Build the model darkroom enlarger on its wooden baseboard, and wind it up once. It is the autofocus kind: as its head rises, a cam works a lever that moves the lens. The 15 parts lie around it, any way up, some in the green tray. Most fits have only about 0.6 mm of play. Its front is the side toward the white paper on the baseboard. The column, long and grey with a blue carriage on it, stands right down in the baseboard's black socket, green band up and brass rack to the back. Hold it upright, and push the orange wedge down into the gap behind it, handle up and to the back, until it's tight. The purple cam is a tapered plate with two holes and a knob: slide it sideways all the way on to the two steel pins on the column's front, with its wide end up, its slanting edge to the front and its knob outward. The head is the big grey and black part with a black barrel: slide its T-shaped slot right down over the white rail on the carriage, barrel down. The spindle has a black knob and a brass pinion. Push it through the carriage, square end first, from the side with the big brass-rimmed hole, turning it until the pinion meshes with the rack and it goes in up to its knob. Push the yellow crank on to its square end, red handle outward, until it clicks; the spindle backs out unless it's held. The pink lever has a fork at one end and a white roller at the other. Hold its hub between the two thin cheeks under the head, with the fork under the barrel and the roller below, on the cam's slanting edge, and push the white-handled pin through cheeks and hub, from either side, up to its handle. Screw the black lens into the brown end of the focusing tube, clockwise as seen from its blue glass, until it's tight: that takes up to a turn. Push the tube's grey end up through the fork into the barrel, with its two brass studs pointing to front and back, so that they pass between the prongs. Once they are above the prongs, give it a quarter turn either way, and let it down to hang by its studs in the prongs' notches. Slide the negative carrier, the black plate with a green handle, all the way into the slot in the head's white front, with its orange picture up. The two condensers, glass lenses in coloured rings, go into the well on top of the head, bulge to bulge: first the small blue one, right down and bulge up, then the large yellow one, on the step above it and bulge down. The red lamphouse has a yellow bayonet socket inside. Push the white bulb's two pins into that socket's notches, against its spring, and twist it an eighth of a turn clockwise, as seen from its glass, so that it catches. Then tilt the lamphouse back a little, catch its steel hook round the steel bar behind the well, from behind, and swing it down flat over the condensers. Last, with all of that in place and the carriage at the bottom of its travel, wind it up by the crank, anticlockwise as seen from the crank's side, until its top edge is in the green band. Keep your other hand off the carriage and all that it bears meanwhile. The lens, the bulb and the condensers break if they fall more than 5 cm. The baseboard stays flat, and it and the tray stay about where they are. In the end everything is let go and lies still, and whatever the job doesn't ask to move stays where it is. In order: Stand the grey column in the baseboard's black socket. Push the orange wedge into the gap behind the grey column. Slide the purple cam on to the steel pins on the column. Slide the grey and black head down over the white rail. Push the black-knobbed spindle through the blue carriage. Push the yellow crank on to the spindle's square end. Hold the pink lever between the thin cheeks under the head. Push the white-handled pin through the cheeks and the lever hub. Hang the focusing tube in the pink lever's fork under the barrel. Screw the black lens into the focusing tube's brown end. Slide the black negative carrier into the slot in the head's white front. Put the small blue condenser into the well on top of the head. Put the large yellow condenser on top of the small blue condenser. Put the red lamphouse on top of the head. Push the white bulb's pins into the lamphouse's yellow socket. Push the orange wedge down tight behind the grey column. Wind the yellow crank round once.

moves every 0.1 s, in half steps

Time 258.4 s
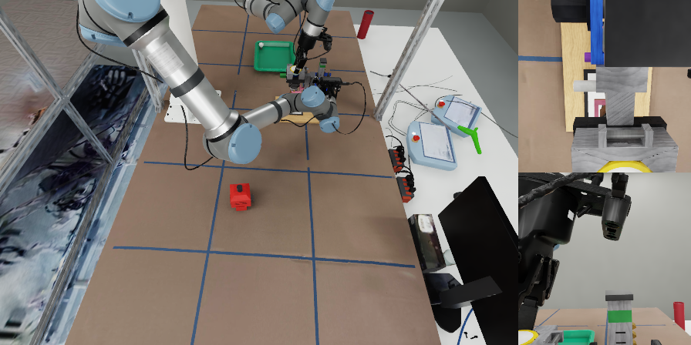C555 R572684516505498600600500495047 L542687527477597497496496400055

L500502502500500500519
L500502502502500500519
L500500500502500500513
hold
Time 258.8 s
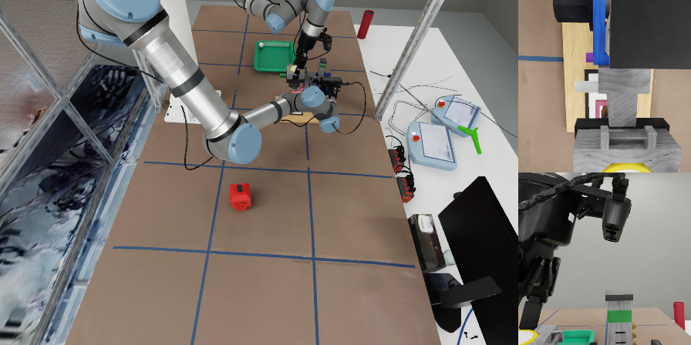C555 R572684516505498600600500495047 L543688528477597497496497400074

hold
L500496498
hold
hold
